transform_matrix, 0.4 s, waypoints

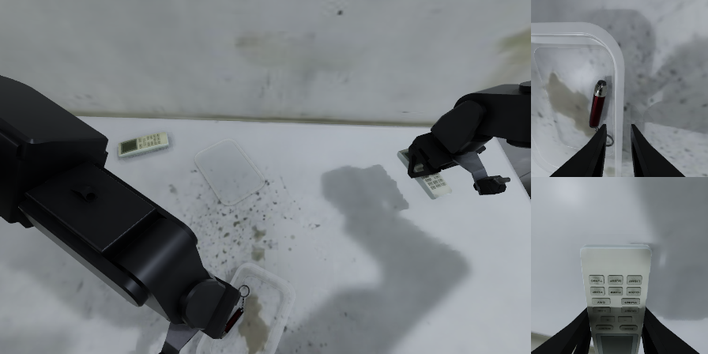R 483 -305 82, 0 -1 -100, -33 94 -1, 43. L 233 102 31, -9 -19 -98, 42 88 -21, 23. Base. Camera 220 27 500, 50 -1 -86, 0 -100 1
right matrix: -0.944 -0.331 0.000 0.483 -0.331 0.944 -0.011 -0.305 0.003 -0.010 -1.000 0.082; gripper: 0.043
left matrix: -0.902 0.421 -0.093 0.233 0.431 0.883 -0.187 0.102 0.003 -0.208 -0.978 0.031; gripper: 0.023
base: 0.000 0.000 0.000

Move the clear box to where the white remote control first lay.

right matrix: -0.939 -0.344 0.002 0.483 -0.344 0.939 -0.008 -0.305 0.000 -0.008 -1.000 0.082; gripper: 0.000
left matrix: -0.905 0.415 -0.092 0.233 0.425 0.885 -0.190 0.100 0.003 -0.211 -0.977 0.030; gripper: 0.000
